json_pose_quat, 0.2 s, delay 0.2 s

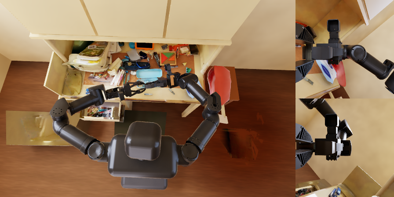R 441 -1 225, -31 95 8, 59 26 -76, 13. L 438 18 226, 30 -95 -9, -75 -18 -64, 32. Camera 27 -21 1231, 30 1 -95, 3 -100 0
{"right": {"position": [0.441, -0.001, 0.225], "rotation": [0.722, -0.593, -0.328, -0.142], "gripper": 0.013}, "left": {"position": [0.438, 0.018, 0.226], "rotation": [0.186, 0.412, -0.614, 0.647], "gripper": 0.032}}

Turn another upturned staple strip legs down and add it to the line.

{"right": {"rotation": [0.722, -0.593, -0.327, -0.141], "gripper": 0.003}, "left": {"gripper": 0.024}}
